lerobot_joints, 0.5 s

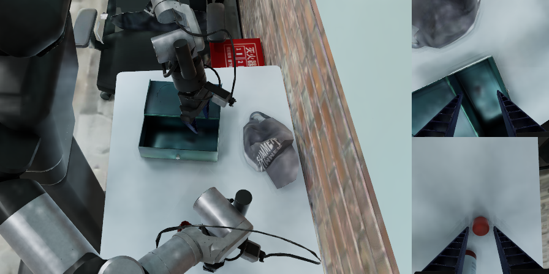R joints -53 -51 58 -81 -68 75 -32, 369 -247 18, 0 -1 -100, -31 -95 1, 46. L joints -74 64 -80 -116 67 57 41, 358 118 118, 22 -22 -95, -49 -87 9, 65. Camera 338 -529 1057, 3 54 -84, 100 -5 0
{"right_j1.pos": -52.7, "right_j2.pos": -50.5, "right_j3.pos": 58.2, "right_j4.pos": -81.4, "right_j5.pos": -68.1, "right_j6.pos": 75.3, "right_j7.pos": -31.6, "right_grip.pos": 44, "left_j1.pos": -73.7, "left_j2.pos": 63.8, "left_j3.pos": -80.4, "left_j4.pos": -116.1, "left_j5.pos": 67.0, "left_j6.pos": 57.4, "left_j7.pos": 41.4, "left_grip.pos": 63}

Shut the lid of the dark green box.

{"right_j1.pos": -56.6, "right_j2.pos": -58.3, "right_j3.pos": 51.8, "right_j4.pos": -94.3, "right_j5.pos": -74.1, "right_j6.pos": 86.2, "right_j7.pos": -26.6, "right_grip.pos": 45, "left_j1.pos": -70.0, "left_j2.pos": 76.3, "left_j3.pos": -74.7, "left_j4.pos": -96.7, "left_j5.pos": 98.9, "left_j6.pos": 65.2, "left_j7.pos": 68.3, "left_grip.pos": 68}
